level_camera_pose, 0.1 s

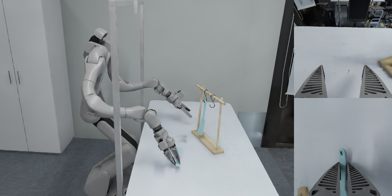R 183 920 1376, 49 86 -15, -86 50 6, 19. L 357 875 2026, 75 66 -3, -4 0 -100, 119. Base. Camera 955, 0 34 94, 100 0 0
R546730594549586485414550506019 L589719757575566497496500400119 B500500500

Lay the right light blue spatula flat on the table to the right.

R545733595548586486413550506032
